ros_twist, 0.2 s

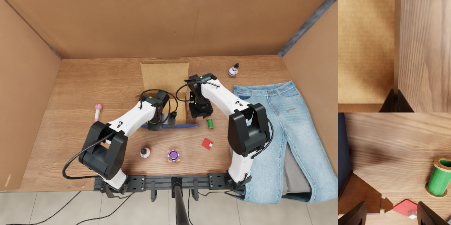R 301 -123 85, -24 -5 -97, 13 -99 2, 43. L 275 93 61, -1 0 -100, -100 2 1, 2. Camera 43 25 826, 36 0 -93, -3 -100 -1

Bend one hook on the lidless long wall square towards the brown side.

right_twist: {linear: {x: -0.037, y: -0.012, z: -0.002}, angular: {x: -0.02, y: 0.03, z: -1.33}}
right_gripper: {position: 0.044}
left_twist: {linear: {x: 0.000, y: 0.000, z: 0.000}, angular: {x: 0.00, y: 0.00, z: 0.00}}
left_gripper: {position: 0.000}
